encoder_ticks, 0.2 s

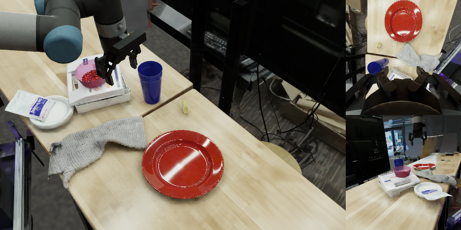R joints -184 -91 106 -108 -90 55, 496 105 262, 6 0 -100, -85 -52 -5, 85. Camera 418 -665 924, 19 64 -74, 96 -29 0
-40,1018,3249,816,1027,2678,85

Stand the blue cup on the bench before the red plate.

72,1167,3190,712,1033,2887,85
